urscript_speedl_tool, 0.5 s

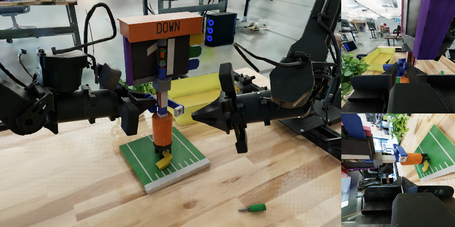R 53 286 421, -92 31 22, 31 95 -4, 0. L -50 284 484, 85 19 49, 50 0 -87, 18. Camera 452, 0 55 83, 100 0 0

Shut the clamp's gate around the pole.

speedl(in_tool([0.000, 0.000, 0.000, 0.00, 0.00, 0.00]), a=5) # right
rq_move(255) # right
speedl(in_tool([0.010, -0.002, -0.003, 0.00, 0.01, -0.01]), a=5) # left
rq_move(255) # left
